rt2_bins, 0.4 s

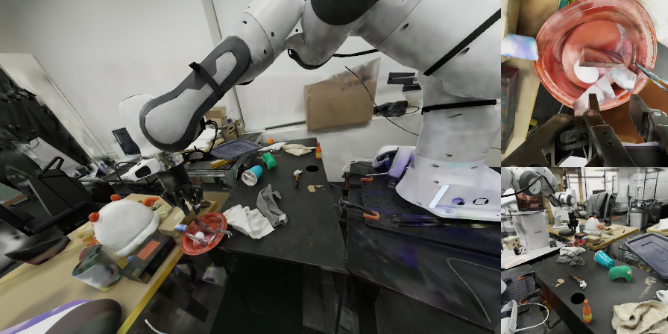R 633 381 166, -3 5 -100, -89 -45 0, 34. Camera 227 539 463, 54 -70 -46, -84 -50 -22

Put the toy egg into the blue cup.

0 128 128 128 129 128 129 155
